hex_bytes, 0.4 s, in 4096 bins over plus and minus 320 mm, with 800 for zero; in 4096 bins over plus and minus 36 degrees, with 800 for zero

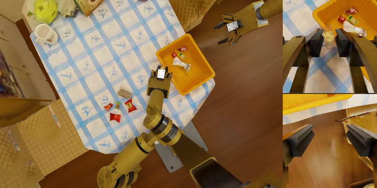R 362 737 312, -14 99 10, -29 -13 95, 59. L 104 777 159, 19 81 56, 98 -12 -17, 22. Camera 908, 0 100 5, 100 0 0

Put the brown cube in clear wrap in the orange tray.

8008008008008008005747D995191478F8937AEFFF
